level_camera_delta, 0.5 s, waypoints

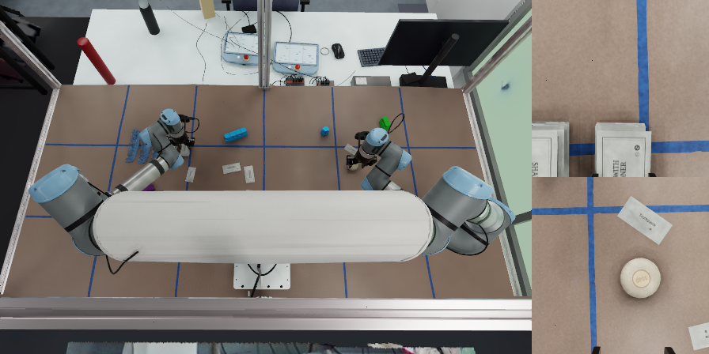R 459 1424 589, 0 100 0, 100 0 -4, 58. L -416 1533 739, 0 100 0, 100 0 -5, 46. Camera 1564, 1 94 35, 100 -1 0

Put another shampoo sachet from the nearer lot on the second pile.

R500500500500500500499 L500505502500499500513
